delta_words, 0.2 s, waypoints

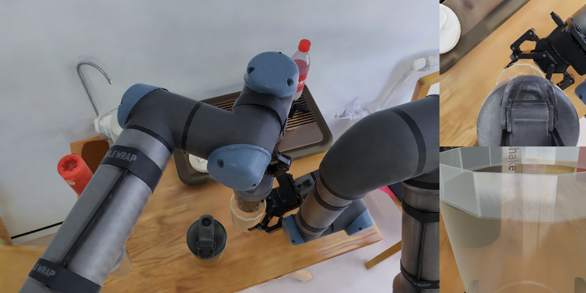R 68 980 335, -89 34 -29, -31 0 95, 78. L 73 699 337, 0 100 -1, 93 0 -38, 34. Camera 1007, 0 87 50, 100 0 0

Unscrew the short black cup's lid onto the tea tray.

R left 1 down 1 near 1 tipaway 0 close 40 L down 35 tipaway 0 close 34
